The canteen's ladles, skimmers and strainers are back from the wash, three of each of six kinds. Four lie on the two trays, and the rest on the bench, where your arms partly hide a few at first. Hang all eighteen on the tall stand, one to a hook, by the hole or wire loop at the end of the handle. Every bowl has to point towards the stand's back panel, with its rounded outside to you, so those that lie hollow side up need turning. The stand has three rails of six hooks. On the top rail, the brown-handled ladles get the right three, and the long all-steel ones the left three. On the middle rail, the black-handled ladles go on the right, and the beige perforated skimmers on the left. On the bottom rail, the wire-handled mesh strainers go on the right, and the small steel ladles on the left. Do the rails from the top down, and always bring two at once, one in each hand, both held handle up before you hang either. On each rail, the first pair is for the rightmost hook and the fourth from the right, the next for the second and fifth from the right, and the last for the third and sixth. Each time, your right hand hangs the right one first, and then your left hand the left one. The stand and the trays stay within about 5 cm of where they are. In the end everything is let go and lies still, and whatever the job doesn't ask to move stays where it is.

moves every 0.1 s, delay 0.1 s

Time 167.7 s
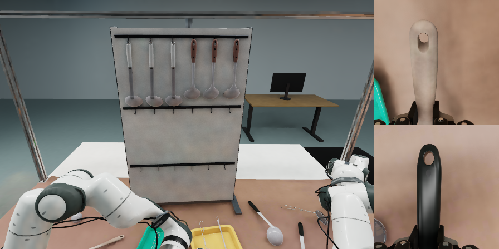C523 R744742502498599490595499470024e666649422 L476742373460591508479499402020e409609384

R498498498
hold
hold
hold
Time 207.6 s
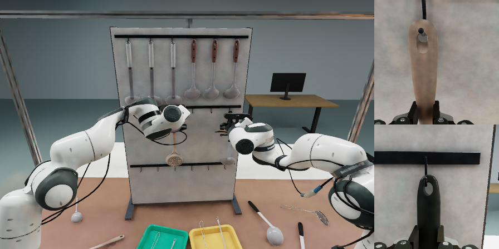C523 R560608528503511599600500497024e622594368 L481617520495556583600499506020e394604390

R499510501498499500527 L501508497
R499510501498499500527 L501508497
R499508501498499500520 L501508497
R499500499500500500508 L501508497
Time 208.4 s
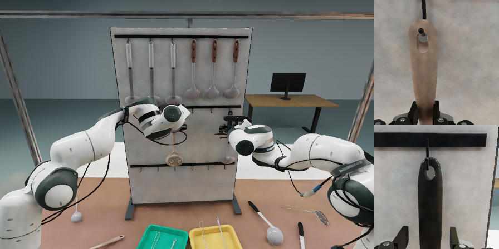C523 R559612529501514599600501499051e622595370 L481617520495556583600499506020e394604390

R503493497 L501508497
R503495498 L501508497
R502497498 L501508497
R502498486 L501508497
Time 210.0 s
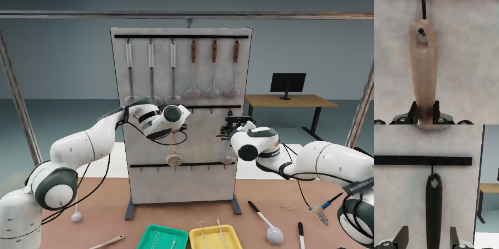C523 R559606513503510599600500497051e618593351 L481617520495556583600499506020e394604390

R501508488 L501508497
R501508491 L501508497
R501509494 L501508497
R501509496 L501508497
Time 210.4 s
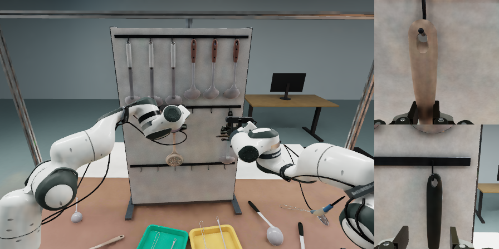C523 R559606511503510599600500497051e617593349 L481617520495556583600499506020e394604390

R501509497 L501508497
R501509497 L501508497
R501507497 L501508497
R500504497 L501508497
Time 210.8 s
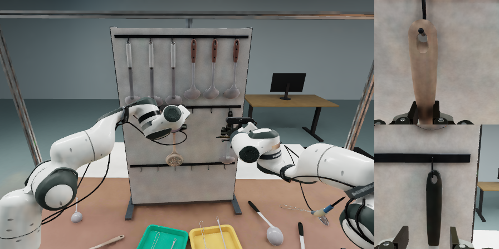C523 R559608510502512599600500498051e617594348 L481617520495556583600499506020e394604390

R500502498 L501508497
L501508497
L501508497
L501508497
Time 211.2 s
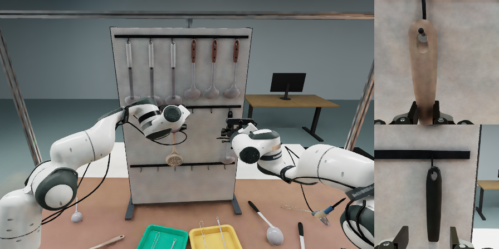C523 R559608510502512599600500498051e617594348 L481617520495556583600499506020e394604390

L501508497
L501508497
L501508497499500500529
L501508497499500500529
L501508497499500500529
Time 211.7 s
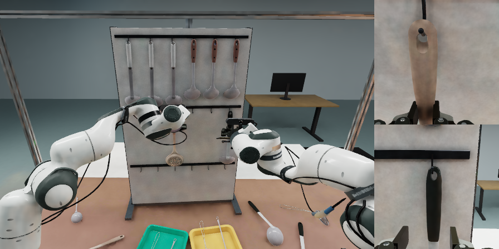C523 R559608510502512599600500498051e617594348 L481618520495556582600500506028e394604390

L500505498499500500521
L500498499500500499508
L499493499
L499492499
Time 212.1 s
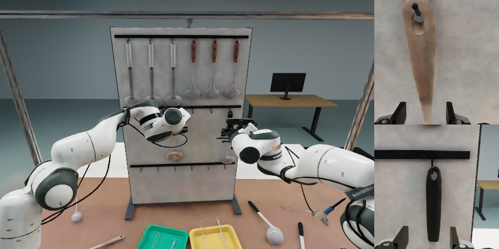C523 R559608510502512599600500498051e617594348 L481621520495557582600500506049e394604390

L499493498
L500495498
L500498499
hold
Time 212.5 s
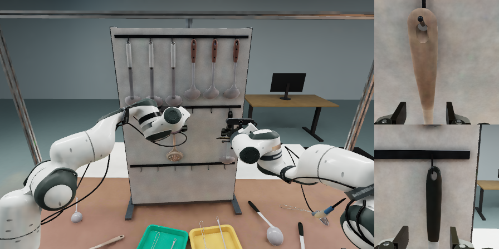C523 R559608510502512599600500498051e617594348 L481619519495556583600499507049e394604389

L501502500
R506513496494499499500 L501495490
R513526491489499499500 L503487479
R515529489488498498500 L502484476
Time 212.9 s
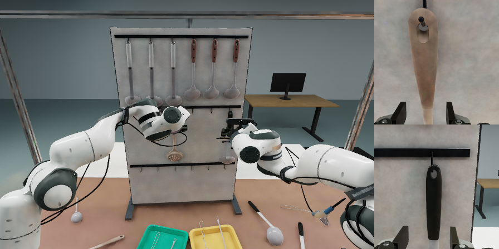C523 R560611510502517599600500498051e617594347 L482618518496557582600498506049e393603388

R519534485487498498500 L498482468499500502500
R520537480486498497500 L495484463498500503500
R518534480488499497500 L493489466497500504500
R518535480487499497500 L485504465493503506500
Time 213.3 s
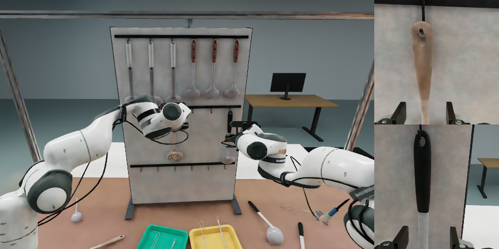C523 R565621507500531595600499500051e620593346 L483611510497557582600497506049e392601384

R518537480487498498500 L477518465490506508500
R517535482487498498500 L473525468489507508500
R517536483487498498500 L467533474489507509500
R516536484487498497500 L466537478489508509500
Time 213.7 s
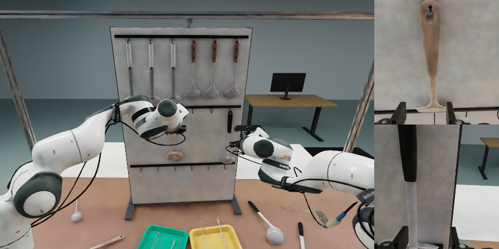C523 R571631504499543590600498502051e623593344 L478616502498566575600502501049e388598378

R515537484486498497500 L466541481488510509500
R511528486489499497500 L473532486491508507500
R512529486489499497500 L473532487492508507500
R512532486488499497500 L473533486491509507500
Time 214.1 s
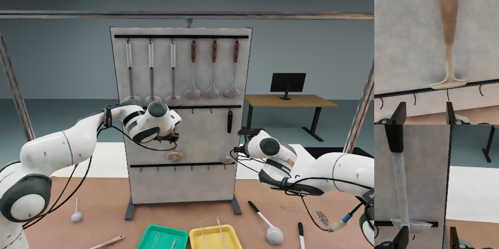C523 R575639502498553585600498504051e626593343 L470626498499574568599508493049e384596372

R515537486486499496500 L472538483489510507500
R511530488489499497500 L477530487492508506500
R511531489488499497500 L475530487492508506500
R510533489487498497500 L475532485491509507500
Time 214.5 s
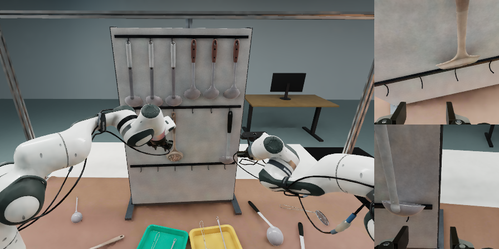C523 R579646500498561579600498505051e629593344 L464635495500580559598511486049e381595369

R512538490485498496500 L472537483489510508500
R508531492488498497500 L477529486492508506500
R507533494487498497500 L476530486492508506500
R507536496486497497500 L475532484491509506500
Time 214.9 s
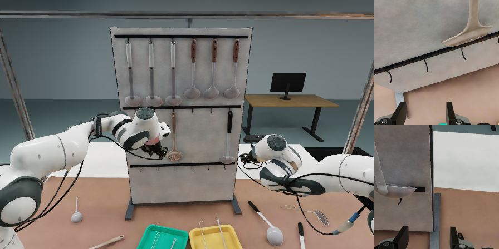C523 R584653498498569572600497506051e631592345 L457645492499586551596514478049e379594367

R508541497484497497500 L472537482489511507500
R504534499487497497500 L476529486492509506500
R504535501487497497500 L475530485491509507500
R504536502486497497500 L475531484490509507500
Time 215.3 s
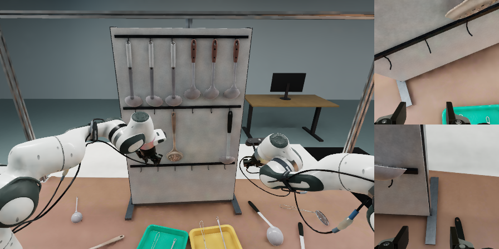C523 R588662497498577564600497508051e632592348 L451654489499591542594516469049e378594366

R506538503484497497500 L472536481488510507500
R503530505487497497500 L476528484490508506500
R503530508487497497500 L474529483490508507500
R503532509486497497500 L473531481489509507500
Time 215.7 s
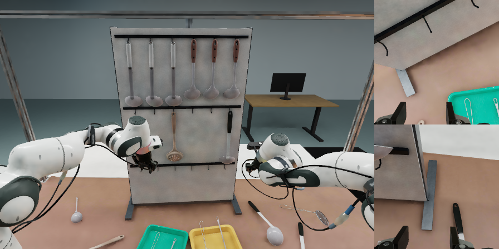C523 R592670497497584554600497510051e632592352 L445663486497594533591516461049e377594366

R506537510484497497500 L471535479487510508500
R502530509487497497500 L476528482490509506500
R503531512487497497500 L475529483489509507500
R503533514486497497500 L475531483488509507500
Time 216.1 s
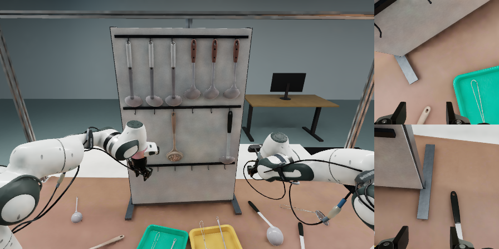C523 R596678499497589545599497511051e631592359 L438672483494597524587517453049e377594366

R505536515484497497500 L472536481487510507500
R502529514487497497500 L479529486489508506500
R503530517487497497500 L479532487489509506500
R503532518486497497500 L478534487487510506500
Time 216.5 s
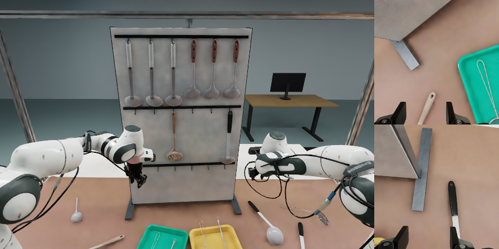C523 R600686502498594535599498513051e629594367 L430681478490598515582517446049e376594367

R506535519485497497500 L476539485486511507500
R504529517487497497500 L481532489488508505500
R505531518487497497500 L481534490488508505500
R505533519487497497500 L479535489487509506500
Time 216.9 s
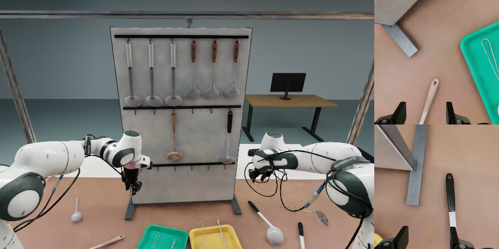C523 R603693506498597524599498514051e626596377 L424690475486599505577514438049e377594370

R507536520485497497500 L476539486485511507500
R505529517488498498500 L481532490488509505500
R505532517488498498500 L480534490488509505500
R505534517488497498500 L478535490488509506500
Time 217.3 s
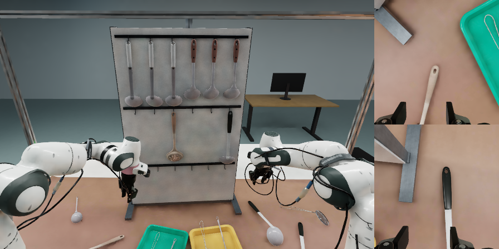C523 R606701510499599515599499516051e624600387 L418699472482598496572510432049e377595374

R507537516486497497500 L474539487487510507500
R504530514489497498500 L479531490490508506500
R504532514489498498500 L477533491490508506500
R503534513489498498500 L475534491491509507500
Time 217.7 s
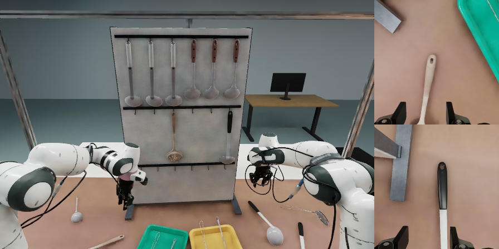C523 R609709514500600506599499517051e623606396 L413709468479597487569505428049e378596378

R504537511488498498500 L471539490490510508500
R504542511489497498500 L470543490490510508500
R503543510490497499500 L472544491491509507500
R502541509491498499500 L475540493493509506500
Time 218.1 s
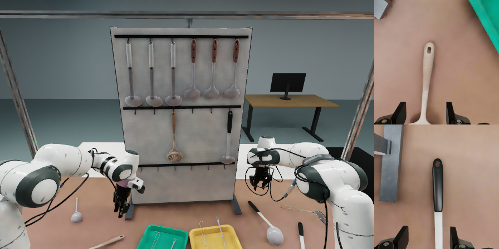C523 R612718517501600499598499518051e622612404 L406719464473594479565501424049e379598382

R499530505492498499500 L482529498496508504500
R497525503493498499500 L485525500498507503500
R495521500495498499500 L487521501499506503500
R495519499495498500500 L487520500499506503500
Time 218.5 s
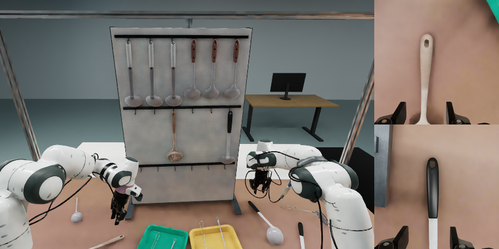C523 R614726519502600495598499518051e622616409 L402727462471593476563499422049e379599386

R495519498495498500500 L487519500499506503500
R495518499496498500500 L489518501499506503500
R495517499496499500500 L489517502500506502500
R495517499496499500500 L490516502500506502500
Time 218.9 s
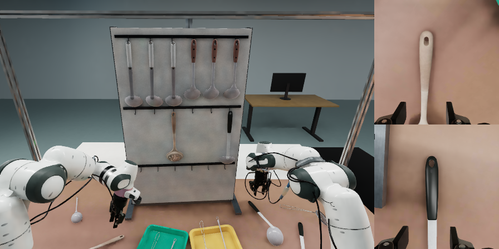C523 R614729518502600493598500519051e622618411 L400730460470592475563499422049e379600387

R494516500497499500500 L490515502500506502500
R494516500497498500500 L490515502499506502500
R494514500497498500500 L491513503500506502500
R494513501 L493511504500505502500
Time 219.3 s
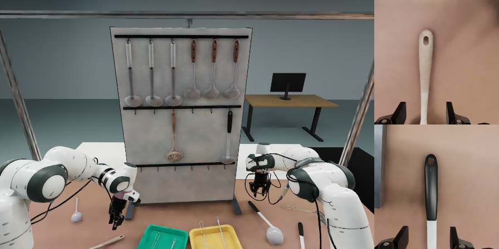C523 R614731518502600492598500519051e621619412 L399733460470592475562499422049e379600388

R494511501 L494508504500505502500
R494510501 L494507504500505502500
R494509501 L494506504500505502500
R494509501 L494506504500505502500
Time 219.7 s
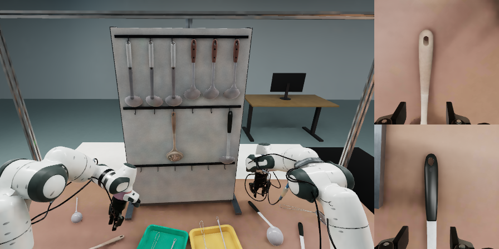C523 R614731518502600492598500519051e621620412 L398734460470592475562499421049e379600389

R495508501 L496506503500504502500
R497506500 L499505502500503501500
R499503499 L501503501
hold
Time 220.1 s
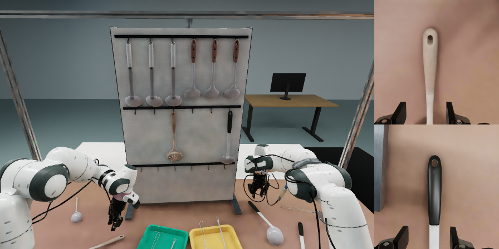C523 R612734518502600491598500520051e621621414 L397736461467591476559500419049e379601390

R501497498
R501497498 L500497501
R501497498 L500497501
R500498498 L500497501
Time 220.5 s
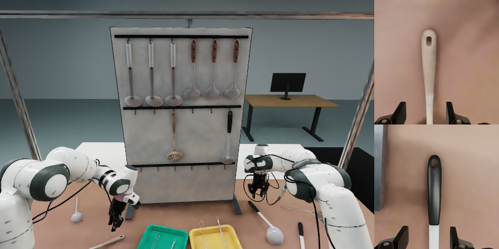C523 R613734519502600490598500520051e621622414 L397736461467591476559500419049e379601390

R500499498 L500497501
R500499498 L500498500
R500499498 L500498500
R500499498
R500499498
R501499498
R501499498 L499498499
R501499498 L499499499
R501499498 L499499499
R501499498 L499499499
R501499498 L499499499
R501499498 L499499499
R501500498 L499499499
L499499499
L499499499
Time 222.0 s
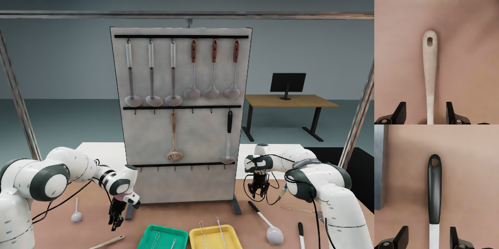C523 R613734518502599490598500520051e621621414 L397736461467592476559500419049e379601390

L499499499
L500499499
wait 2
R501515500 L495513495
R501530499 L490527491
R501531500 L489529492
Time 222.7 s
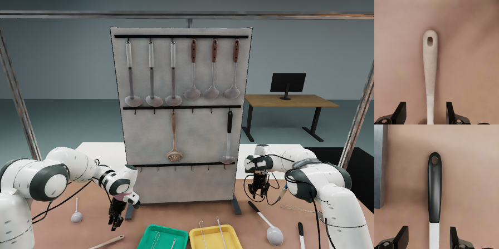C523 R613735517502599489598501520051e621622414 L397736460467591476558500419049e379601390

R501540502 L488539492
R500543504 L489543494
R500541506 L491543496
R499539507 L493541497
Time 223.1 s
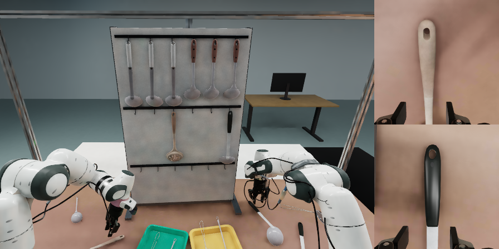C523 R614745515502599489598500520051e621623415 L392744457467591476558499418049e379602392

R499534507 L495537499
R498529508 L496533500
R498521508 L498526501
R498518508 L498523501
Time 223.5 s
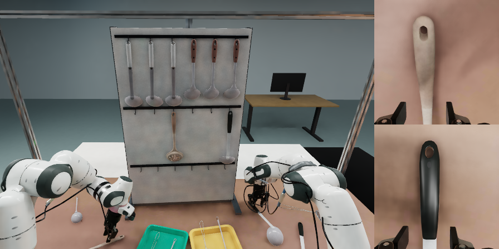C523 R614752514502599489598500520051e621626418 L390751455467591476557499418049e379604395

R498517508 L499521501
R498517508 L499521501
R498518507 L499521501
R498519507 L498522501
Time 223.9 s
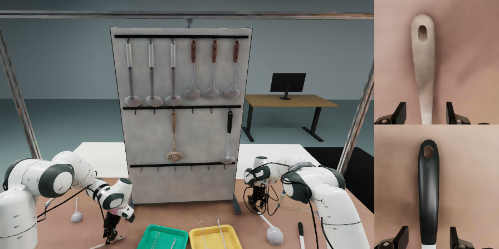C523 R614754514502599489598500520051e620627418 L389753455467591476557499418049e379604397

R498519507 L498522501
R498517507 L499521501
R498514508 L500518501
R498512508 L501516502
